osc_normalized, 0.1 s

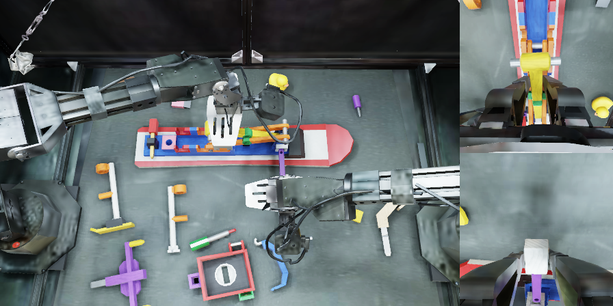R 84 -83 51, 25 -6 -97, -4 100 -7, 23. L 198 42 105, 0 -6 -100, 100 1 0, 15. Camera -127 -7 849, 35 5 -94, 3 -100 -4

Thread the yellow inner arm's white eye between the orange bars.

[0.000, 0.000, 0.000, 0.000, 0.000, 0.000, 0.60, 0.000, 0.000, 0.000, 0.000, 0.000, 0.000, 0.97]
